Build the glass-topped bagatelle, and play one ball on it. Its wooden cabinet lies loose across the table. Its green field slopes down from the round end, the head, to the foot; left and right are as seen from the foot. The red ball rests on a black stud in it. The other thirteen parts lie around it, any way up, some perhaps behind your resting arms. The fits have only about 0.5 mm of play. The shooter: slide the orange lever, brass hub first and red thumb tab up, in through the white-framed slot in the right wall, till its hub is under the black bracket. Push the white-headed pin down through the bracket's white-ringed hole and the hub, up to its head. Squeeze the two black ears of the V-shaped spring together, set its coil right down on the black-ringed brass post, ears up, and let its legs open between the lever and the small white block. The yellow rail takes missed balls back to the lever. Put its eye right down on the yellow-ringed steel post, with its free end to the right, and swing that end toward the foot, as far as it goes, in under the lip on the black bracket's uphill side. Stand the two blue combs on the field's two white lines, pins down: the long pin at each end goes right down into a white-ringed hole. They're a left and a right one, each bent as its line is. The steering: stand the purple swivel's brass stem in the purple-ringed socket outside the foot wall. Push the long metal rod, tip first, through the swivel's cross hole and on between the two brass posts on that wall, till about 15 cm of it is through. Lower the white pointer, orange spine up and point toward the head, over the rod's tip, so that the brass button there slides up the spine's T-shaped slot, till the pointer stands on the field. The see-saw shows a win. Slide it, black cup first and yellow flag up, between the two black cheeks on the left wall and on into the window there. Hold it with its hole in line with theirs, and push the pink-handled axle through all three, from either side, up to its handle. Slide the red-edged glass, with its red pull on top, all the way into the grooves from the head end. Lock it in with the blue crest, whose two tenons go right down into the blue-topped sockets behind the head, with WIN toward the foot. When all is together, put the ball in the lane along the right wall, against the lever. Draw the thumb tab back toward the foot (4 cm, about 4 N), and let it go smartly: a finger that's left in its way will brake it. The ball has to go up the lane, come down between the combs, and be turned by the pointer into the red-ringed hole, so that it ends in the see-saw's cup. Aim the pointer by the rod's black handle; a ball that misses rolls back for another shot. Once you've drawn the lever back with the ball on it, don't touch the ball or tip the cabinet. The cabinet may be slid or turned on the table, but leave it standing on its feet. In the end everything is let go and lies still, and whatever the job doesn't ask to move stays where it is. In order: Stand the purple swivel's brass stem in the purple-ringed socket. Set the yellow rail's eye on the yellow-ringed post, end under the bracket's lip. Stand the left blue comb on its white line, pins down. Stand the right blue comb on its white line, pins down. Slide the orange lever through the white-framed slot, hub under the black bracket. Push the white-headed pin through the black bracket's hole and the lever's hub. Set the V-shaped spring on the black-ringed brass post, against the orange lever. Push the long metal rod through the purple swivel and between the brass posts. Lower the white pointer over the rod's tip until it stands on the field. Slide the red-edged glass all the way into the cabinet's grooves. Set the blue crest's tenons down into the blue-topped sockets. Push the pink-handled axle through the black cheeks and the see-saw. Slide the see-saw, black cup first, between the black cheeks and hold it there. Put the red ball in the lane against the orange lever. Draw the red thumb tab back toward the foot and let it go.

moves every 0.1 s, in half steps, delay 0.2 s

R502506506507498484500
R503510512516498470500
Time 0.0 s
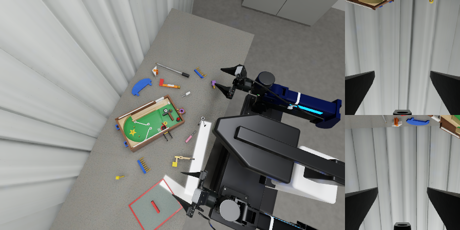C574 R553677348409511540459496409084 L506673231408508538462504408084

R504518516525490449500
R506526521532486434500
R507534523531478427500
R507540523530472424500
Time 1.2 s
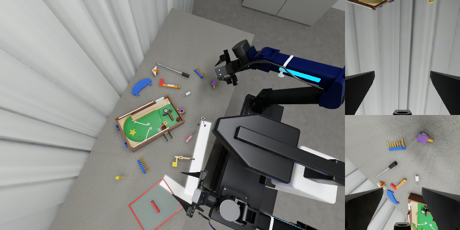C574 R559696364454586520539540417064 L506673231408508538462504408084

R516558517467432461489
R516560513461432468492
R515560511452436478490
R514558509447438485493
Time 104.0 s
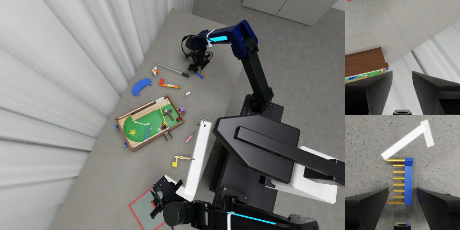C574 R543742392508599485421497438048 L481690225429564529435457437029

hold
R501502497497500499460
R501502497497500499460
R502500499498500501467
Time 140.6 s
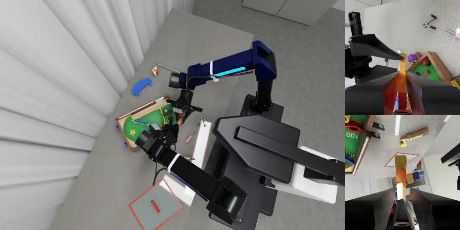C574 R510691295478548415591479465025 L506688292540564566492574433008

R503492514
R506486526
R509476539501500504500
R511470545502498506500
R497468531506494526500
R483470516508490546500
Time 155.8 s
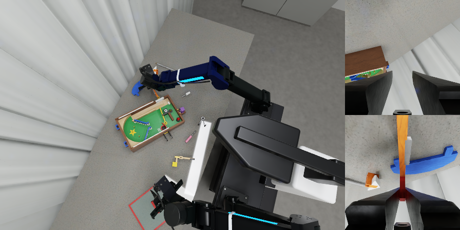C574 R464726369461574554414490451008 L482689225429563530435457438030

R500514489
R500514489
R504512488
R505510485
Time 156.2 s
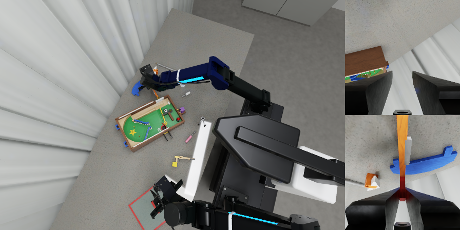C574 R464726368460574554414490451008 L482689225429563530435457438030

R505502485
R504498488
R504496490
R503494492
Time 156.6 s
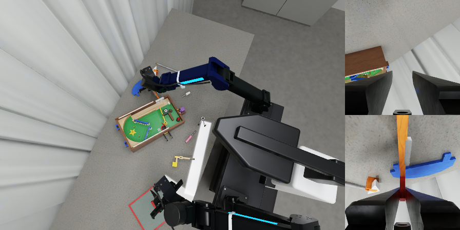C574 R465728366461575553414490450008 L482689225429563530435457438030

R504496490
R504496490
R504494488
R504494490
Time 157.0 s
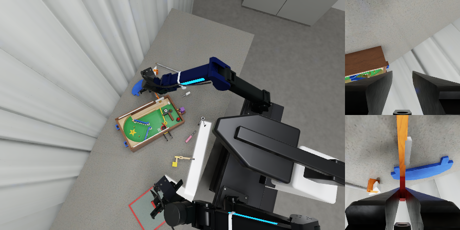C574 R467728364461575553414491450008 L482689225429563530435457438030

R506494489
R507494491
R505494491
R505494491
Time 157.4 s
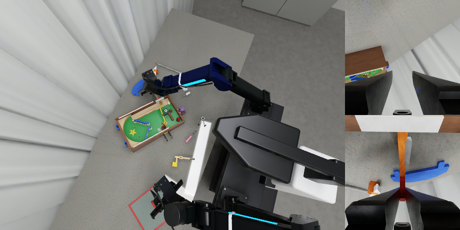C574 R468728361461576552414490449008 L482689225429563530435457438030

R507496491
R507496491
R505494491
R505496491
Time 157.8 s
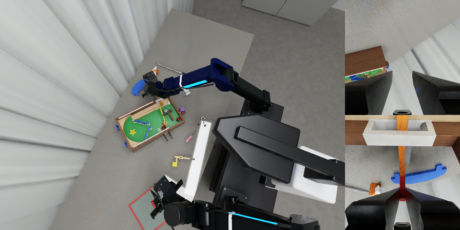C574 R469728359460575552414490449008 L482689225429563530435457438030

R506496493
R506496493
R507496491
R506496489
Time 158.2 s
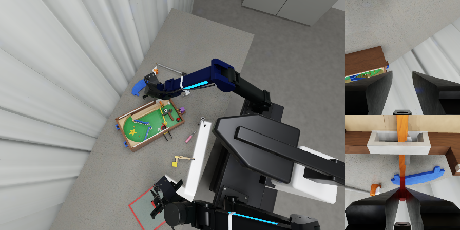C574 R471727356460575553414490449008 L482689225429563530435457438030

R506496489
R507496491
R507498491
R509498490
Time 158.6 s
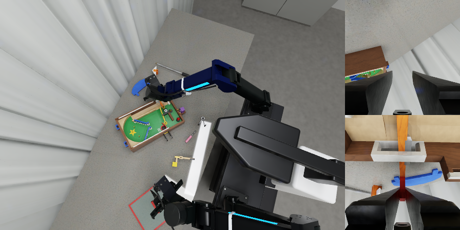C574 R472727354460575553414490449008 L482689225429563530435457438030

R508498488
R508498488
R508500482
R508500477
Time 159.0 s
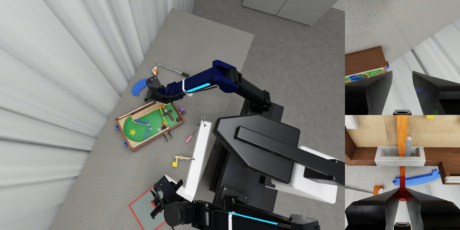C574 R473727353460574554414490451008 L482689225429563530435457438030

R509500479
R507500486
R503500492
R503500497
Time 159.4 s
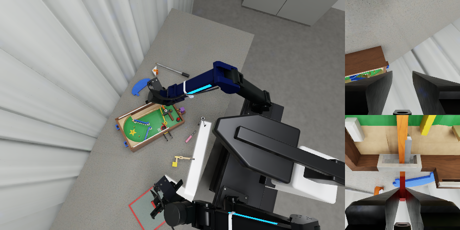C574 R475727349460574554414490450008 L482689225429563530435457438030

hold
hold
R501500497500500500514
R501500497500500500508
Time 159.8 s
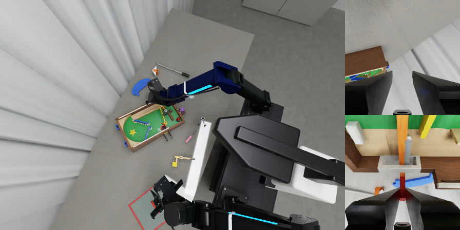C574 R475727349460574554414490450008 L482689225429563530435457438030

hold
hold
hold
hold
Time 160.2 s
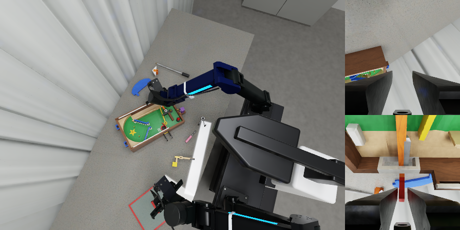C574 R475727348460574554414490450016 L482689225429563530435457438030

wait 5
R505492496
R510482487
R519468477499498498500
R526460473500496496500
R539466484496482484500
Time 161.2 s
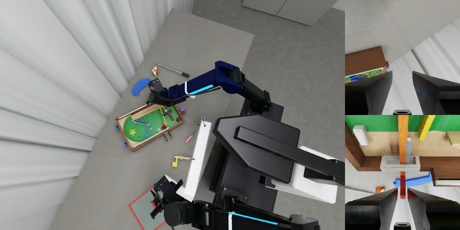C574 R476725347460575553414490450016 L482689225429563530435457438030

R549476498494468474500
R560490510489450466500
R568498518487436462500
R570504519484428465504
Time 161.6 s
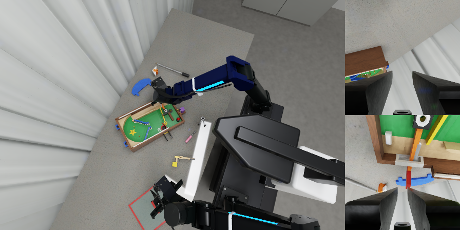C574 R484718344461581545421496439016 L482689225429563530435457438030

R569506518483422472500
R571512515481418484507
R571514515479418496505
R569516516482418509506
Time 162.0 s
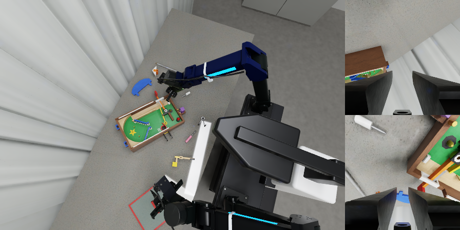C574 R499718349465592519453500412020 L482689225429563530435457438030

R566516515482418520500
R562520514487420533505
R560522515491424542500
R557524514497430551500
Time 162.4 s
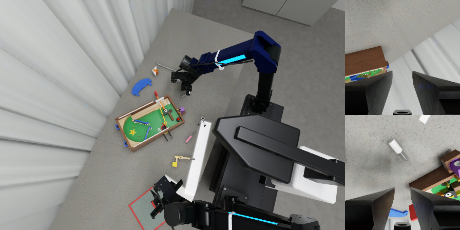C574 R515723353460591489498487401028 L482689225429563530435457438030

R553524515500436558500
R542530509503448557500
R532530505505456556500
R506526493505470539500
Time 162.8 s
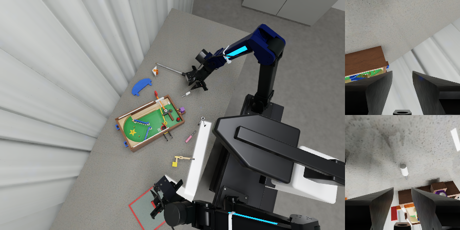C574 R529730358445577467538488408030 L482689225429563530435457438030

R491522488503484525500
R484510487500492515500
R489504487497496510500
R492496490497496508500
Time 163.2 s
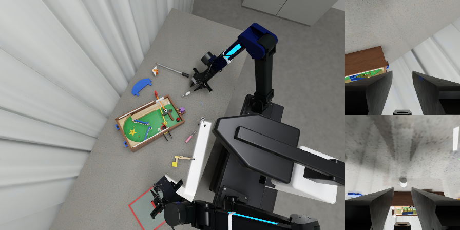C574 R531736358437567461553500415030 L482689225429563530435457438030

R494494490496496506500
R496494491495496504500
R496494491495498504500
R496494491495498504500
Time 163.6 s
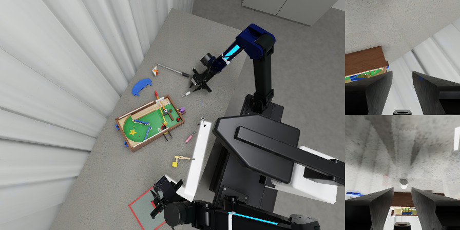C574 R531737358436566461553502416030 L482689225429563530435457438030

R496494491495498504500
R498494490495498504500
R498494490495498504500
R496494491495498504500
R497492493495498504500
R497492493495498504500
R496494491495498504500
R496492491495498504500
R497492493495498504500
R499494492495498504500
R499494492495498504500
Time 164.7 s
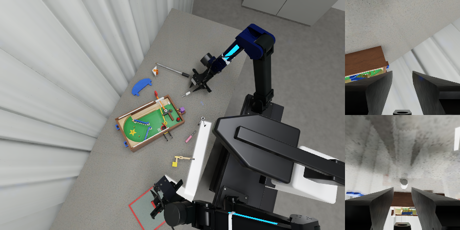C574 R530737358436566461554502416030 L482689225429563530435457438030

R497492493495498504500
R497492493495498504500
R499494492495498504500
R499494492495498504500
R497492493495498504500
R497492493495498504500
R499494492495498504500
R498494490495498504500
R496492491495498504500
R497492493495498504500
R497492493495498504500
R497492493495498504500
R497492493495498504500
R497492493495498504500
R498494494
R499496496
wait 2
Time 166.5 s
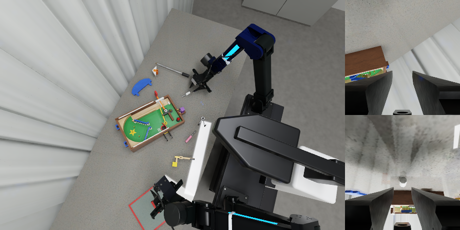C574 R530736357435564459554501416030 L482689225429563530435457438030

R493508492
R485516489
R482520488
R487516494
R488512498
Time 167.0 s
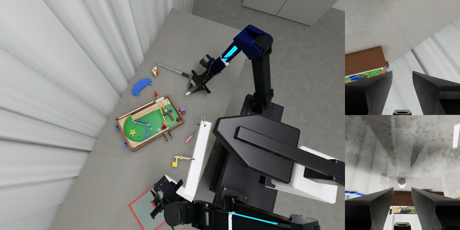C574 R529738355435564458555501416030 L482689225429563530435457438030

R488512498
R488514496
R491512499
R494510500
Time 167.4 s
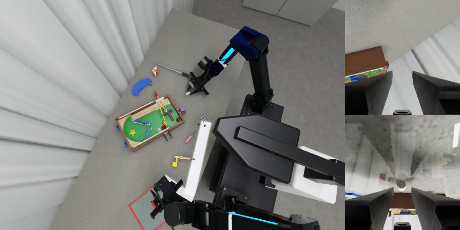C574 R526740354435563458555501416030 L482689225429563530435457438030

R494510500
R496508501
R499506503
R500506504
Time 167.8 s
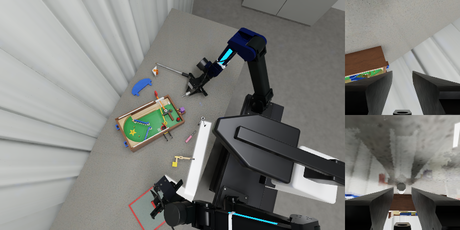C574 R525741353435563458555501416030 L482689225429563530435457438030

R500506504
R500506504
R500504504
R500504504
R501504502
hold
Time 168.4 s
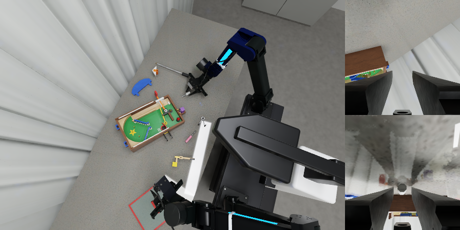C574 R525741353435563458555501416030 L482689225429563530435457438030

hold
hold
hold
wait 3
R502500499499498498470
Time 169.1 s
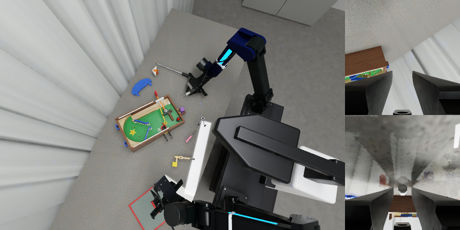C574 R525742353435564459554501416030 L482689225429563530435457438030

R500500500499498498470
R500500500500500500484
R500500500501500502487
R500500500500500500487
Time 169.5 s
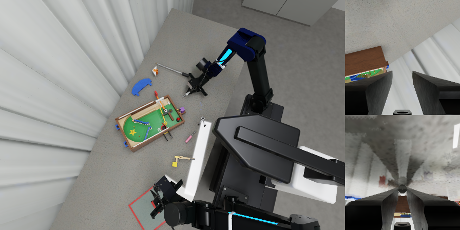C574 R525742353435564458554500416014 L482689225429563530435457438030

R500500500500500500487
R500496500
R500492500
R500492500
R500494500
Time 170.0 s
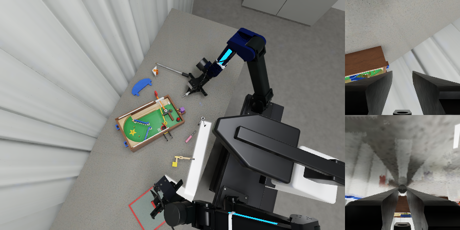C574 R525742353435564459554501416014 L482689225429563530435457438030

hold
hold
hold
R500484500
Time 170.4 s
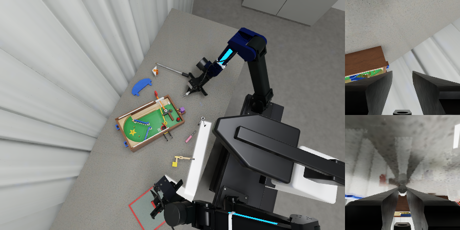C574 R525741353435564459554501416014 L482689225429563530435457438030

R500472500
R500458496494502496490
R501452491489506489490
R496460484473520476490
R492472480462532464490
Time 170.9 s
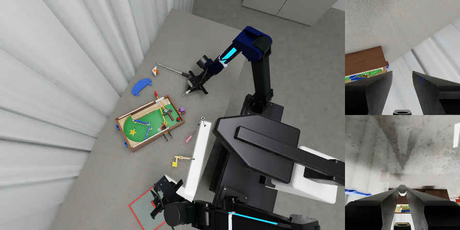C574 R525735353436564458553499415014 L482689225429563530435457438030

R488480475453540452490
R485480474450546449490
R483478474449548447490
R481478475450550445490
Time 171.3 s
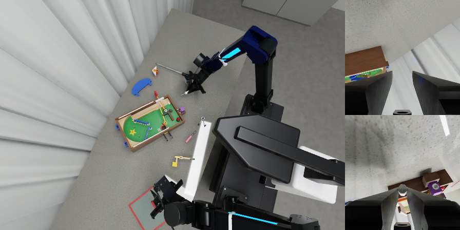C574 R523729349443568455533468411014 L482689225429563530435457438030

R479476474454550443490
R478478472456552442490
R476478473457552442490
R474476472459554441490
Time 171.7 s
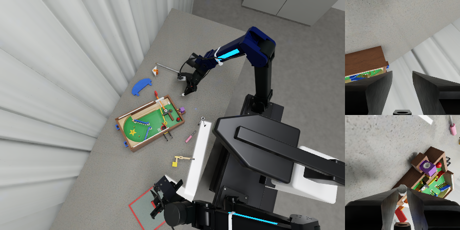C574 R518724344452572450490438422014 L482689225429563530435457438030

R471476471462554442490
R468476469461554440490
R464478469463556439490
R461478466465556439490
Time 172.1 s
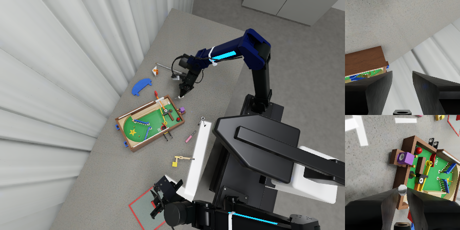C574 R511719338462574445444434450013 L482689225429563530435457438030

R457478461467556438490
R454480460469556437490
R451486457469554439490
R450492455469552439490
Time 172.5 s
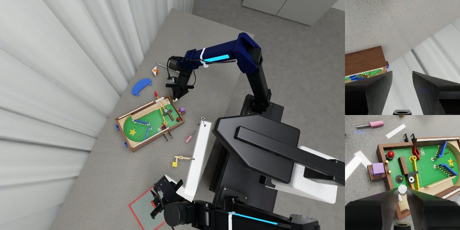C574 R502714332470574440412455488013 L482689225429563530435457438030

R460506464474542452490
R470518473482530466490
R485518489490516480490
R492512497496508491490
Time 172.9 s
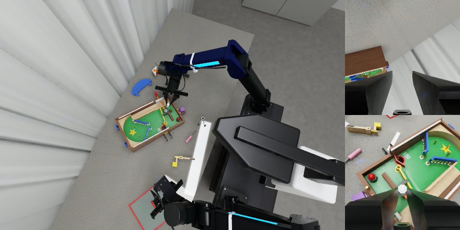C574 R493714324476573436403485520013 L482689225429563530435457438030

R498504501
R499504503
hold
hold
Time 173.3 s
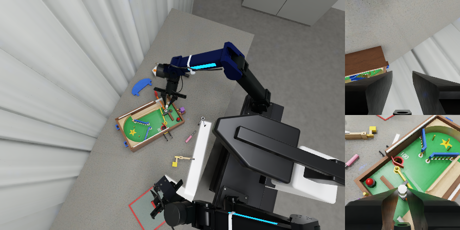C574 R492716323477572435404492525013 L482689225429563530435457438030

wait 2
R498502501497502499490
R497502499493504499490
R497500499496504500490
hold
